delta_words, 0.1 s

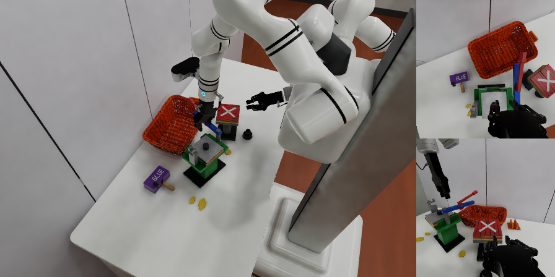R 167 759 820, -92 38 6, 6 0 100, 26. L -13 680 634, -7 100 7, 72 0 70, 38. Camera 912, 0 77 64, 100 0 0

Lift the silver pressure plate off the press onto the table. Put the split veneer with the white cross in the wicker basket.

R right 0 tipaway 0 close 1 L right 7 down 27 near 33 tipnear 3 ccw 1 tipright 3 open 1
